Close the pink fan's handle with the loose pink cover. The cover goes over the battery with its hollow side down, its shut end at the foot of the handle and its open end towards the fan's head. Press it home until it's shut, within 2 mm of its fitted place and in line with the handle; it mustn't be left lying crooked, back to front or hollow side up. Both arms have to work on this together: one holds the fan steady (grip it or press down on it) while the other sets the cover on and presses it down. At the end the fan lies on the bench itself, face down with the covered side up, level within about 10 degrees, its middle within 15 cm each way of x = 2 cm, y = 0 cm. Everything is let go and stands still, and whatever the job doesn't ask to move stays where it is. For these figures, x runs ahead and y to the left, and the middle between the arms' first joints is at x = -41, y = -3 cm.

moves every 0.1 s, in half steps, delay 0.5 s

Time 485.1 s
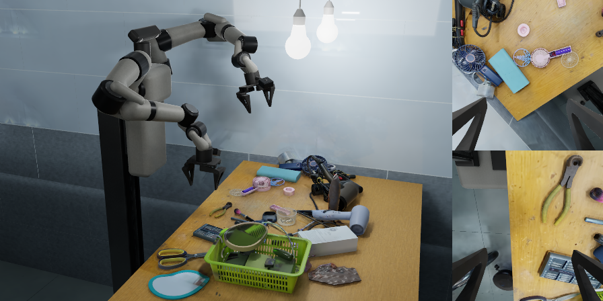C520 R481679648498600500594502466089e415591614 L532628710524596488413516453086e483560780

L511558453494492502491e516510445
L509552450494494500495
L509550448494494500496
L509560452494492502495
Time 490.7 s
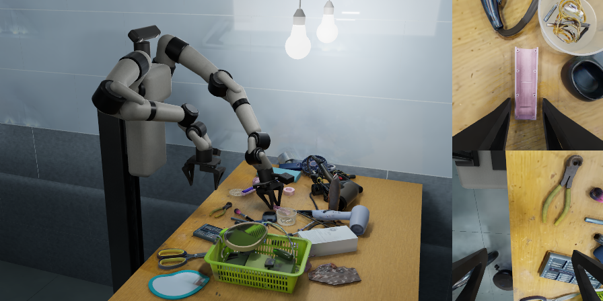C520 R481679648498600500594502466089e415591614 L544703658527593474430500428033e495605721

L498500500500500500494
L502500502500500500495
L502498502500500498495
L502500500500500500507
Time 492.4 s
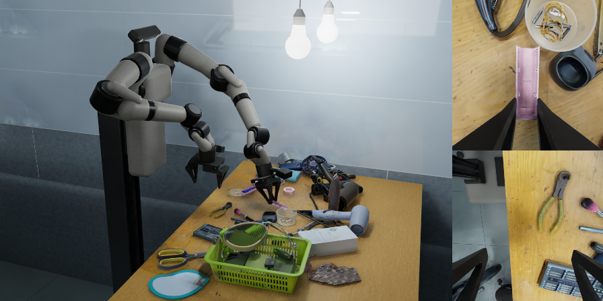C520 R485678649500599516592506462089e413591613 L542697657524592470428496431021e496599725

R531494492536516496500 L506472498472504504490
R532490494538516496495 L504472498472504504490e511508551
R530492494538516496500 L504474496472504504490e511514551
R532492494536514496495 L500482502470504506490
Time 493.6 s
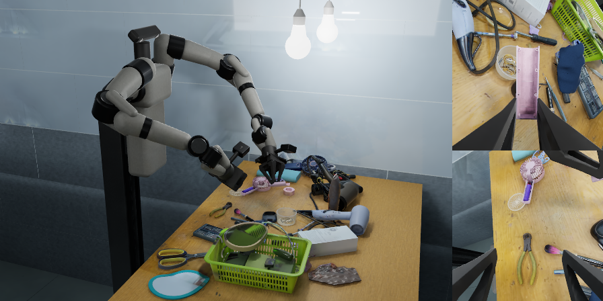C520 R506671645524562575578533448069e414598611 L543679655510560421425453454021e502595750

R536488494538514494500 L500482498472504506490
R536488496538514494494 L504480500472504504490
R536486496538514494494 L506482502472502504490
R536486496538514494494 L504482502472502504490
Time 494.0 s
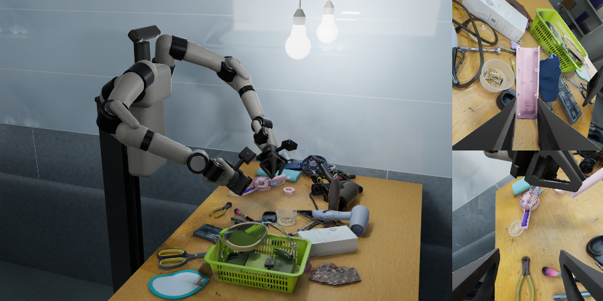C520 R514668643536537586573546450062e417607611 L543674653504540409426440470021e503598756

R536486494538516494500 L502482502472504506490
R536488494536516494495 L504484502472504506490
R534488494536514494500 L506482500472504506490
R538486496538514494494 L502484500472504506490
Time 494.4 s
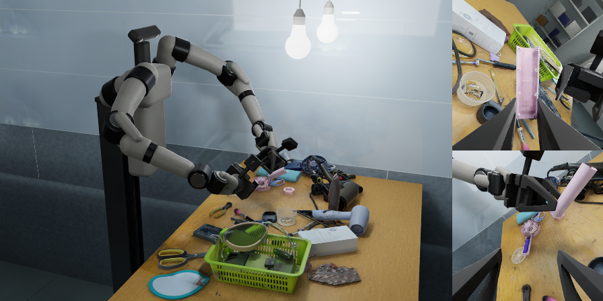C520 R521666642546513588569557456057e420615613 L542669652499520402427432487022e503603758

R540484499539516492500 L498480496472504506490
R535486510526510496500 L500486496478502505490
R527490516514504499500 L502492498486500503490
R523490512508504499500 L504494500490500501490
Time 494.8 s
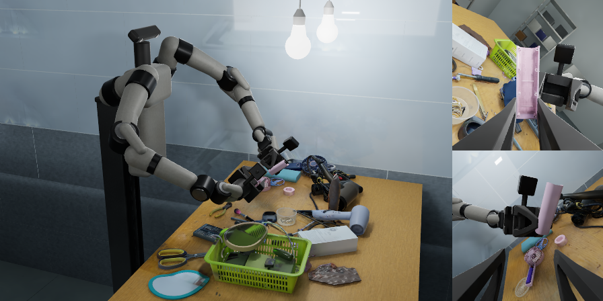C520 R528663640556489582567565464050e423624615 L542664652494500400430429504022e503609759

R522488505506504498500 L504494500492500501490
R518490505 L504494500494498502490
R516492503504504500500 L502496498494498502490
R514492501 L502494498
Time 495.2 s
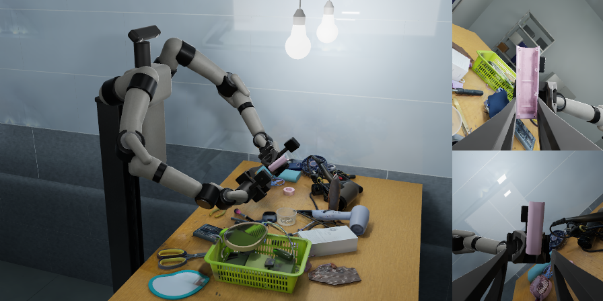C520 R535660641561470573567569473045e426631619 L541661652491483402433429518022e502615758

R512494503 L502496498494500502490
R512494503502502500500 L504494500
R512494501 L504498500
R510494501504502500500 L502498500496500502490
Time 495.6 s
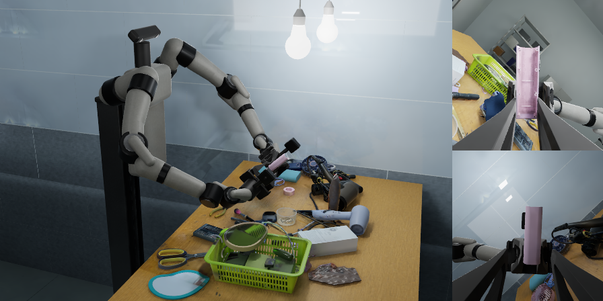C520 R538659644562467571567570475045e428633620 L541660652491478403433429522022e502616758

R508496497
R506498496
R504500496
R502498496
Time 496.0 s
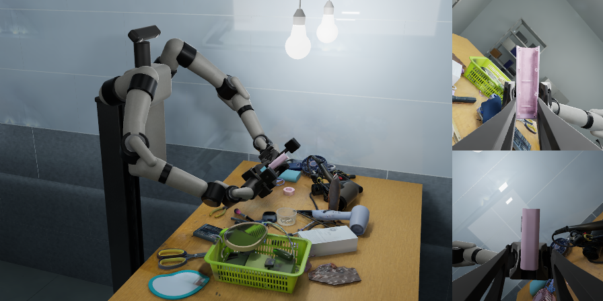C520 R540658645562465570567570475045e429634621 L541659651491476403434429524022e502617757

R502498496
R502498496
R502498496
hold
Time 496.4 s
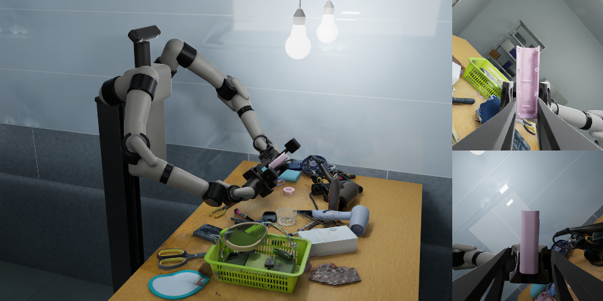C520 R541657645562464569567570476045e430634621 L542659651491474404434429525022e502618757

hold
R510494507498500502494
R515490513498498502494
R517486517
R513490517498496502500
R507498510
R505500508
R505504510
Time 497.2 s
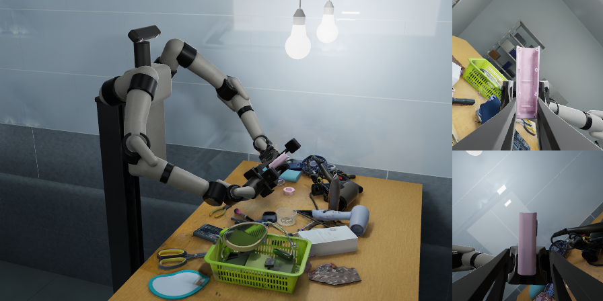C520 R542657645563465569566571475041e430634621 L542659651491474404434429525022e502618757

R505504514
R505502514
R503502514
R503502514
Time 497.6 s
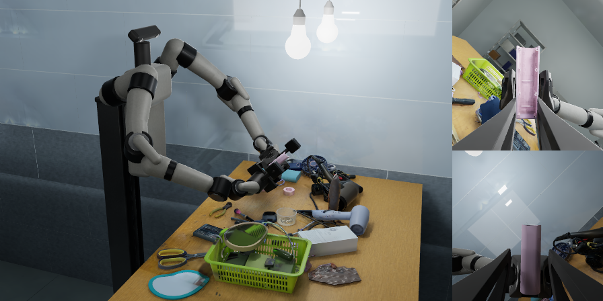C520 R545654647563466570566571475039e432633621 L542659651491474404434429525022e502618757

R501506512
R499506512
R497506510498498500492
R497508508498498502492
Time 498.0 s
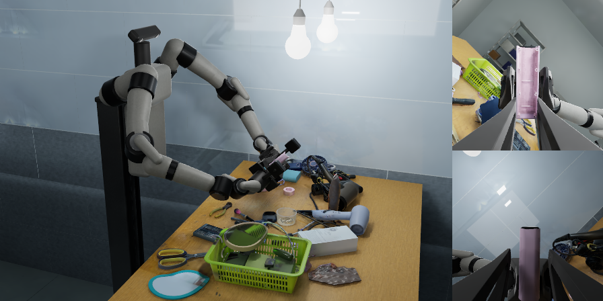C520 R546653648563466570566571475039e433633622 L542659651491474404434429525022e502618757

R497508508500498502485
R497506508500498500485
R498504506500498500485
R498504506500498500487
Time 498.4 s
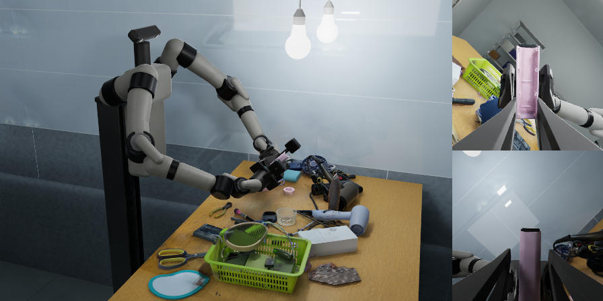C520 R547653648563466570566571475038e433633622 L542659651491474404434429525022e502618757

R498504504500498500492
R498504504500498500492
R498502504500498500492
R498502504
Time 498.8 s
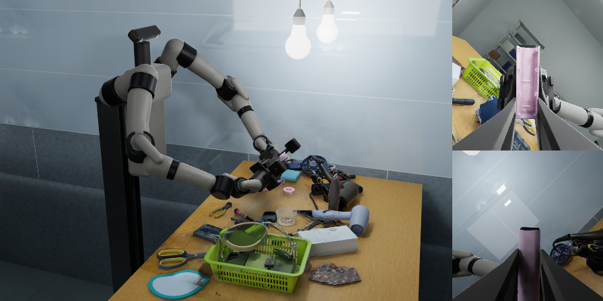C520 R547653649563466570566571475022e433633622 L542659651491474404434429525022e502618757

R498502504
hold
hold
L500500500500500500517
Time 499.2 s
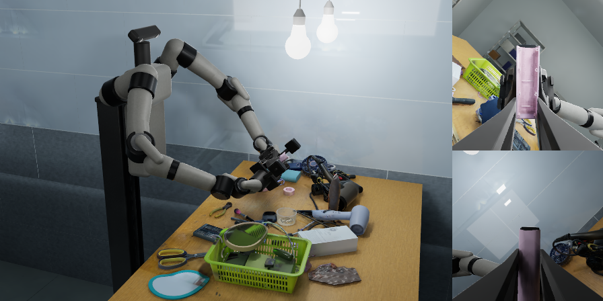C520 R547653649563466570566571475021e433633622 L542659652491474404434429525022e502618757

L500500500500500500517
L500500500500500500513
R503494492
R503492490
R503494490
R503496492
R498502502490500501490 L503504518
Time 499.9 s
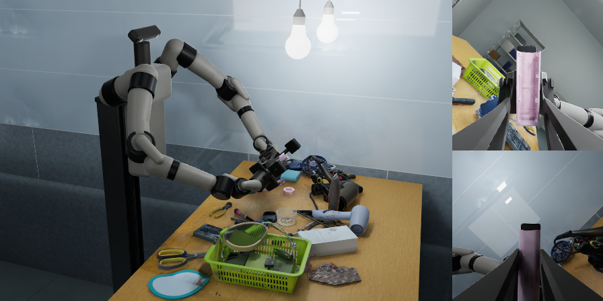C520 R546654650562467572566571476021e434633622 L542659652491474404434429525036e502618757

R491510511482498503490 L504510538
R482524527472496504490 L502520558512506497500
R478530537464494506490 L498528568524512496500
R473530538461492508490 L494522562528516494494
R476526533460492505490 L499510550527516492494
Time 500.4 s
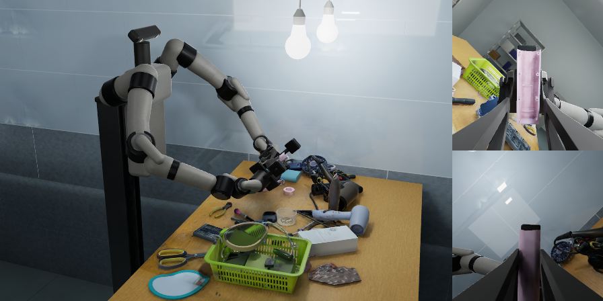C520 R546654650562467572566571476021e433633622 L542659652491474404434429525037e502617758

R476526531460494505490 L495512546527516492492
R476528533462494506490 L493518548526516494500
R476528535462492506490 L499520552526516494494
R476528533460492505490 L501518552528514494500
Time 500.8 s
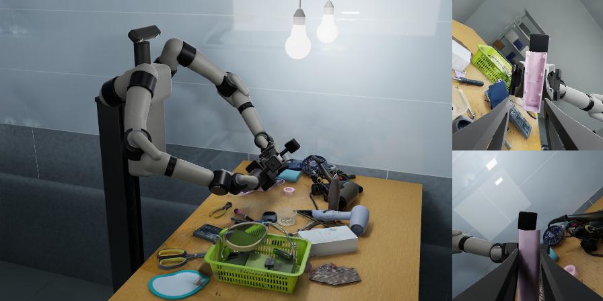C520 R543658655560481578565568466021e431630620 L541664661488482402435427522037e502615762

R476526535462492506490 L499516550528514494494
R474528532462492506490 L499518550529516492500
R474528532462492506490 L501518552529516492494
R476526535462492506490 L499518550528514494500
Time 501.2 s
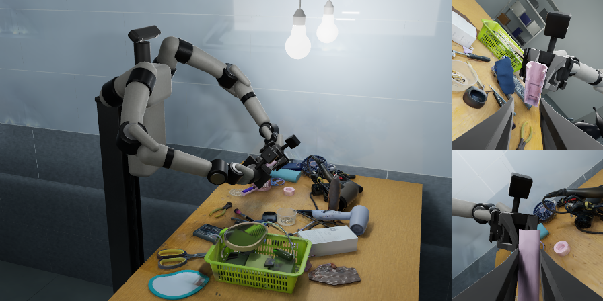C520 R537664663556508583565558450021e428623617 L540667671475503403434427515027e502606765

R476526533460494505490 L497516548526516494494
R476526535460492505490 L497516550526516494500
R476524537462492506490 L497516550528516494495
R478522537464492504490 L497516548528516494500
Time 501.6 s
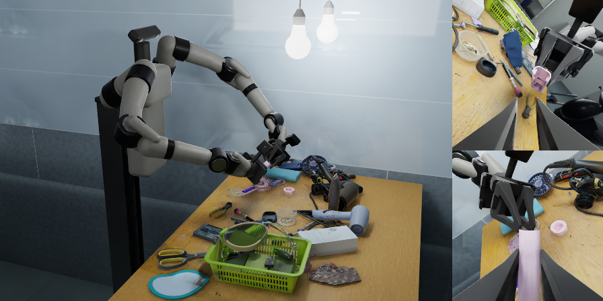C520 R533670670550533580566545440021e428617615 L539671680466523409432427507019e502599765

R477522541464490504490 L499516548526516494500
R477524539462490506490 L497516548526514496500
R477522539462490504490 L495520548528514496495
R479518539466492502490 L497520544526514496495
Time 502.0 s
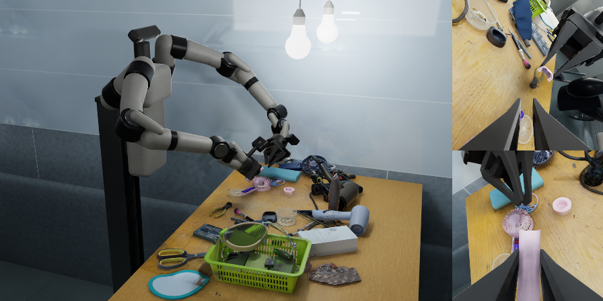C520 R527676675545556570567530432021e430613616 L539676690459541419429429500012e501594764

R488512527478494503490 L498512528516510497500
R493514518486496501490 L499516518508506499500
R497520508488498499490 L499524514506504498500
R491526509490498501490 L499526514506504498500
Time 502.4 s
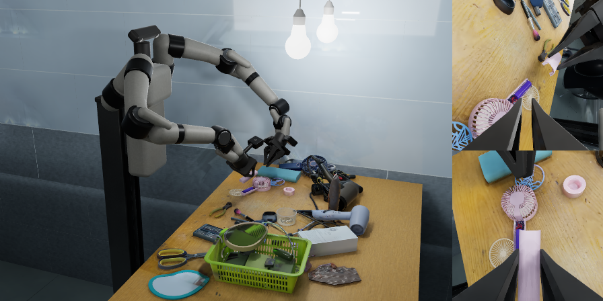C520 R522682682538575554570515430021e435612617 L538680699453557433427432494008e501591762

R494522508492498501490 L495526512506504500500
R494520504492498501490 L497522512
R494518502494498502490 L497518510
R496516502494500502490 L497516510504502500500
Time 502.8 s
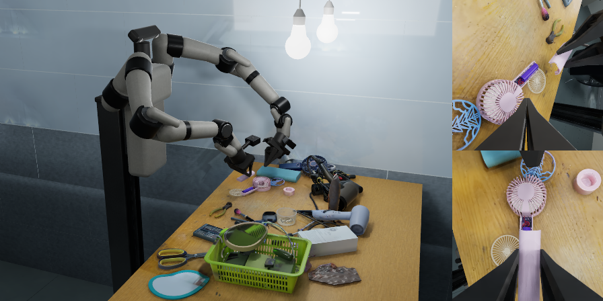C520 R520684687536582544572506431021e440612620 L538682704451564441425435492000e501590760

R496516502494500502490 L497516510
R494516504 L497516508
R494516502494498500490 L497516510
R496514500 L497512510
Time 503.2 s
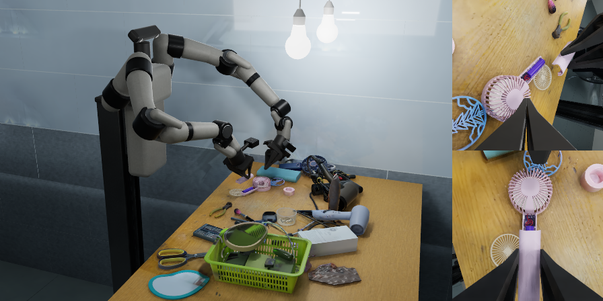C520 R520687688535584541573503432021e441614621 L538685705450566444424436491000e501591759

R496508500 L499508508
R498506498 L499506508
R498506498 L499506508
R496506496 L498506506
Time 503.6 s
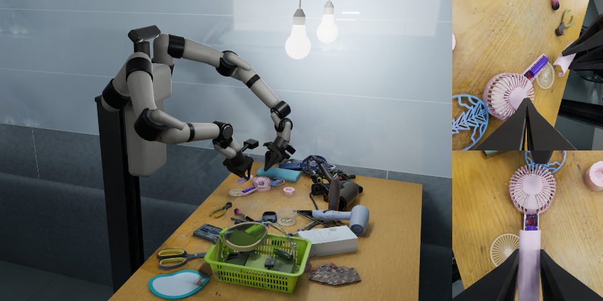C520 R519689689534585539574501432021e442615622 L538688706450567445424436491000e502593758

R498506496 L500506506
R498506498 L500504506
L500502504
hold
hold
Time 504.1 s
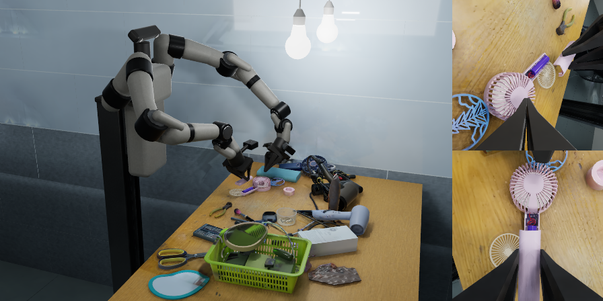C520 R519689689534586538574500433021e443615623 L538688706450567445424436491000e502593758

hold
R504502504 L500506500502502500500
R509504509 L500510500
R515506515500502502490 L498518498
